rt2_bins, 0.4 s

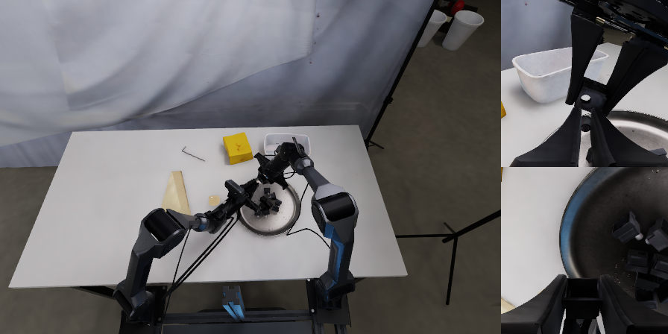R 402 -121 115, 12 37 -92, -71 -62 -34, 26. L 375 -86 114, 69 -71 -14, -72 -70 0, 7. Camera -117 -44 1026, 53 -3 -85, -6 -100 0

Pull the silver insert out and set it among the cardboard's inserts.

0 128 128 128 128 128 128 255 127 129 128 129 129 128 255
